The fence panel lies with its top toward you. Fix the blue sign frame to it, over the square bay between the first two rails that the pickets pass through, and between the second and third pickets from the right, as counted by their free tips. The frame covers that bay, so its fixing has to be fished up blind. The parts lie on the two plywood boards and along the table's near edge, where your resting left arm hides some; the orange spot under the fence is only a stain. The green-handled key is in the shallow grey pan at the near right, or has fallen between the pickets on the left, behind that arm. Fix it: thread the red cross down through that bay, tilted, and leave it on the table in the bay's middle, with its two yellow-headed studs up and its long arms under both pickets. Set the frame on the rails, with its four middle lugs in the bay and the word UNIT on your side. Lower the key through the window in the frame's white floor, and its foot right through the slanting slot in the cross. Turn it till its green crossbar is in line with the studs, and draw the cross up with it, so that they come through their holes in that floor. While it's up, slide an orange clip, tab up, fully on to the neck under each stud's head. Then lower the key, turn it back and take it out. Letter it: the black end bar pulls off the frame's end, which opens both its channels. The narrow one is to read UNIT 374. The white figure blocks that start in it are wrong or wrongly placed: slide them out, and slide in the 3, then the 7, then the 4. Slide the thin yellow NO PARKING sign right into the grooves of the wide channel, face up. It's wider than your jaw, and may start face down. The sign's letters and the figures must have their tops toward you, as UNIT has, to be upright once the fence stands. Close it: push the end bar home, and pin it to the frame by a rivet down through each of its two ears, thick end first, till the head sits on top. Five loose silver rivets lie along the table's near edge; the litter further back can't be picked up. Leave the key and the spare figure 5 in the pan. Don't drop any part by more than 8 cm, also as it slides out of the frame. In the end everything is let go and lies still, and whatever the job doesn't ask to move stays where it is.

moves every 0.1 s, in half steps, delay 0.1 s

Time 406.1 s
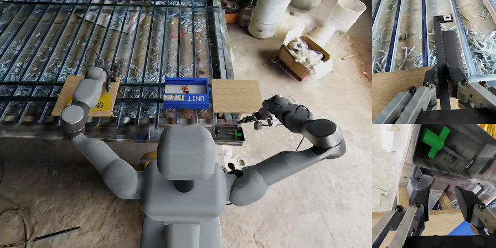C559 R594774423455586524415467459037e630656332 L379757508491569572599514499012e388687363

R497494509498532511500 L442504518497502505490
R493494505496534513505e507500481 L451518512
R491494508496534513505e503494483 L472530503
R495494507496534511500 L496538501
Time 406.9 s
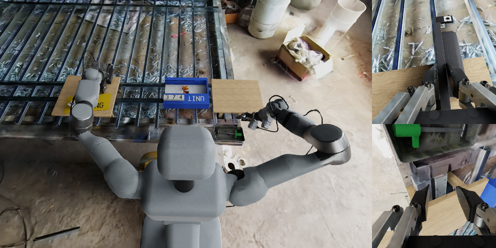C559 R592771428457581541413451506042e631655326 L370764510490570571599516498020e393691368

R493496507490532514500 L500498502500500500505
R493494509490530514500 Le505488505
R493492509490530514500e507510493 Le505486503
R495494509488530516505e509514492
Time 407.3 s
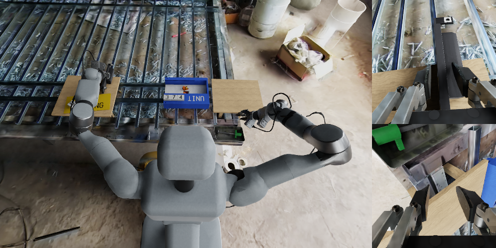C559 R591769431460579546423444530042e631654326 L370764510490570571599515499031e394691369

R490490512487530518505
R494492513486530516500
R496492513486528516500e506512501
R496494511485528519500e510518498
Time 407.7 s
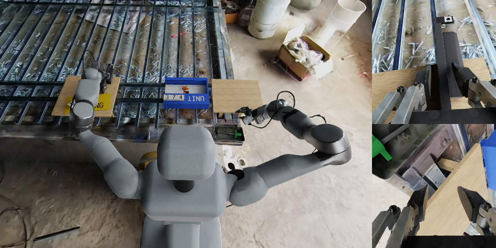C559 R589767433460579547442438554046e631655326 L370764510490570571599516498031e394690369

R494492515485530519500
R496492513483528517500
R496492511482526515500e500504510
R498494512482526515500e500506512
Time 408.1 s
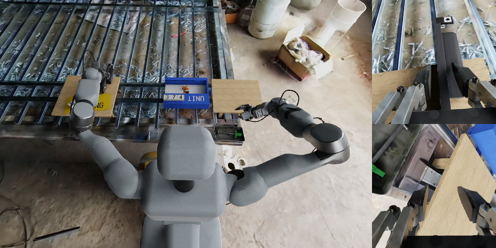C559 R588765436459579546462439570046e631656328 L370764510490570571599516498031e394690369

R494492513481524517500 Le505488503
R500496512478524514505 Le505488503
R500494514480522511505 L496502499
R498494511477520510505 L496502499
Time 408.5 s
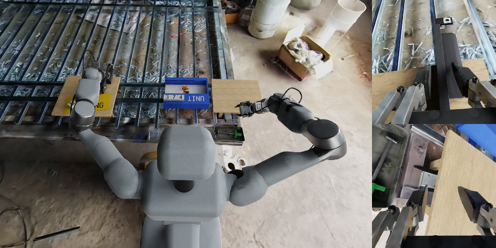C559 R587763438457580541485449585050e629655333 L370764510490570571599516498031e395688370

R498494511475520510500
R498494512475518510500
R500496512473518510500
R500494514473518510500e486512537
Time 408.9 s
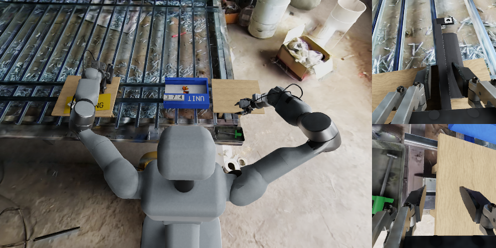C559 R585762440455583532500464593052e626654338 L370764511490570571599516498031e395688370

R500494514473516510500e486516539
R500494514473516510500
R500494514473516509500
R500494514471516509500 Le505488503
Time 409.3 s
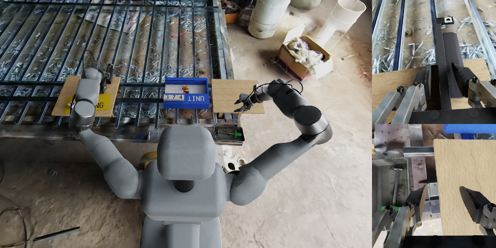C559 R584760442451585520514485598052e622656347 L370764510490570571599516498031e395688370

R500496514471516511500 Le505488503
R504500512485510505500 L498496500
R507504505 L500496500
L500496500
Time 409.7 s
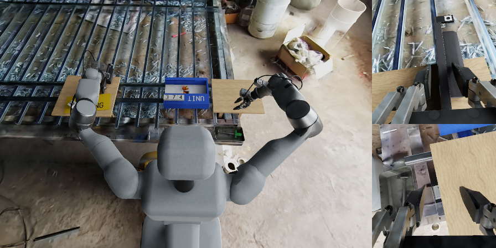C559 R584759444448585512523500597052e618659354 L370765510490570571599516498031e395687370

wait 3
R500500500502506502505 L502488500
R498498502502510502505 L504478499
R498498500503518504500 L506462497500502500500
R497498505507522505500 L508452497500504500500
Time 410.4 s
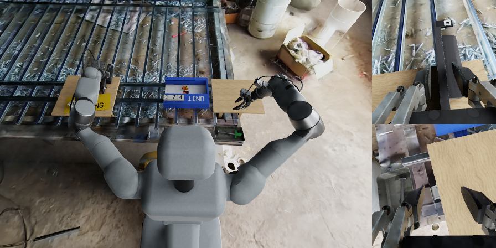C559 R584759445449584516529499596056e620658351 L371761510490570571599516498031e395685369

R496498501507526507500 L532464487500514498500
R494496501507528507500 L559484476498526498500
R493496497505522505500 L553498475498522498500
R491498497503520506500 L553498477498522498507
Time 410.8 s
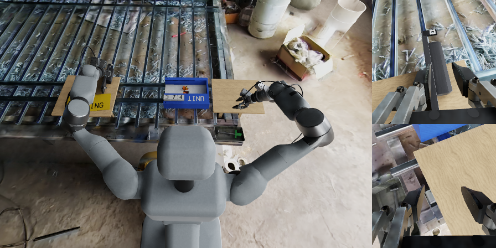C559 R584758446451581531547495588056e625657343 L378756507499571571598515487031e392680366

R494498503505524505500 L564498471498526498507
R496498501505522505500e530516459 L559498474498524498505
R492498499505522505500e531522456 L561500474497524496500
R490494504507526507500 L564500471497526496500
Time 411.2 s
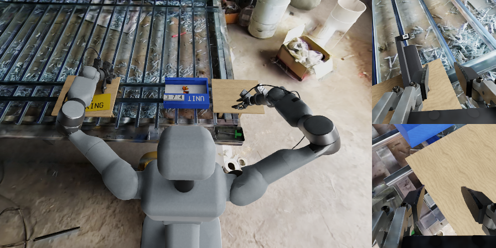C559 R585758448456579543563493577056e630659335 L392755501514572568594513467037e389677362

R488492500507522507500 L558500472498524498500
R490496500507522505500 L559500474498524498506
R492498501507524505500 L564500471498528498506
R490498500505522505500 L556500472500524498500
